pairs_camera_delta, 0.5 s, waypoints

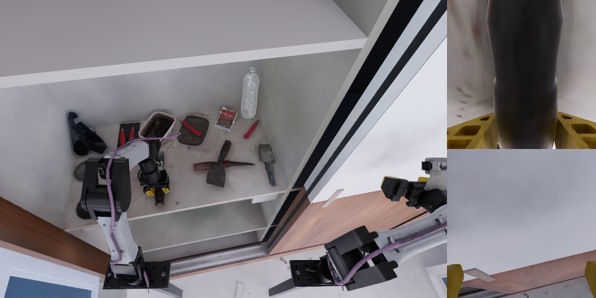R 506 87 669, -2 -39 92, 100 3 4, 94. L -253 168 952, 9 73 67, 98 -18 6, 40. Camera 906, 1 -57 -82

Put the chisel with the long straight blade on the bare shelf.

R: position x=+0 y=+0 z=+0 | L: position x=-2 y=+1 z=+1 rotation rx=+0.4 ry=-0.1 rz=-0.1 grip=-40
